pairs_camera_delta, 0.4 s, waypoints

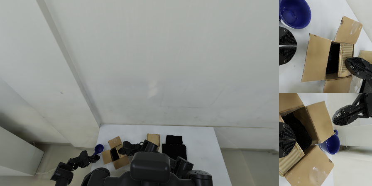R -172 511 1226, -76 33 55, 12 -77 63, 0. L -356 559 1210, 65 15 75, 50 66 -56, 2. Camera 1388, 0 -63 -78

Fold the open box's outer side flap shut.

R: position x=+1 y=-2 z=+1 rotation rx=+0.5 ry=+0.1 rz=-0.3 | L: position x=+40 y=+13 z=+2 rotation rx=+2.7 ry=+2.3 rz=+0.1 grip=-2
